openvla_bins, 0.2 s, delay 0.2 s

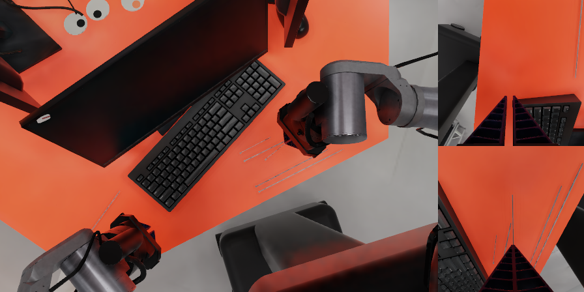R 163 -11 813, -6 15 99, 62 78 -8, 1. L -160 195 793, 6 7 100, -67 -74 9, 11. Camera 866, 0 -10 -99

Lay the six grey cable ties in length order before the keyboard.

121 136 134 127 129 141 0 108 127 129 129 127 123 26
